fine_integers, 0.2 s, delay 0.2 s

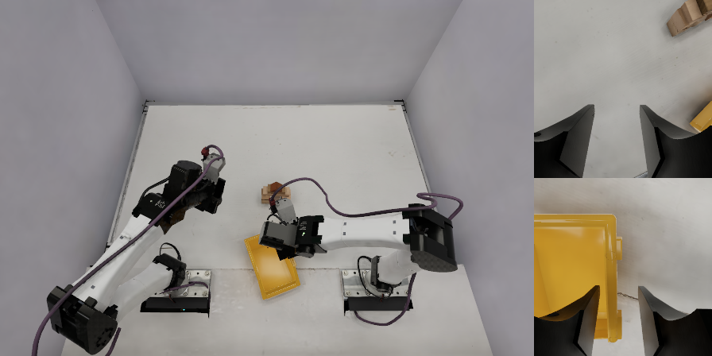R 89 -38 75, 39 13 -91, 35 -94 2, 41. L 223 196 167, 62 -32 -71, -46 -89 0, 50. Camera -169 29 963, 50 0 -87, 0 -100 0
8888,-3762,7500,-29652,-5363,-6492,4058,22345,19580,16710,26704,-6484,10979,4951

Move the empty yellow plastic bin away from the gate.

8965,-3106,7347,-29441,-5391,-6348,4034,22341,19584,16701,26706,-6485,10976,5016
